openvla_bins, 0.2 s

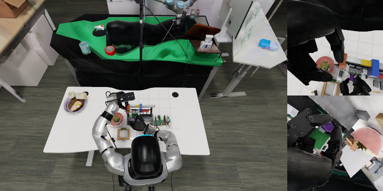R -65 198 1162, -23 -22 95, -94 -18 -28, 16, tips -8 75 126, 2 100 124, -44 50 62. L -116 72 999, 37 78 50, -28 61 -74, 30, tips -15 -68 126, -14 -107 125, -52 -47 58. Camera 1138, -1 -57 -82

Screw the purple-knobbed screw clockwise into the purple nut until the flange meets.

128 128 128 128 129 128 0 128 128 128 128 128 128 128 128 128 128 128 128 128 128 128 87 128 128 128 128 128 128 128 128 128
